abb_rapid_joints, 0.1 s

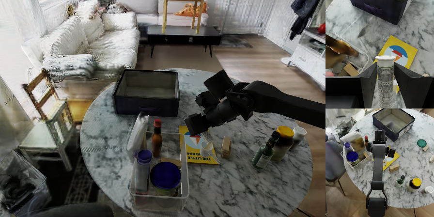R joints 5 129 120 -48 4 13, 567 42 155, 55 -1 -83, -14 -99 -7, 25. Camera 289 462 608, 59 -51 -62, -63 -77 4
MoveAbsJ [5.2,129.2,120.3,-48.0,3.5,13.4], vmax, fine, tool0;
g_MoveTo 24.8;

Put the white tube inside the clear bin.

MoveAbsJ [11.0,132.2,126.1,-46.0,3.7,22.8], vmax, fine, tool0;
g_MoveTo 13.0;
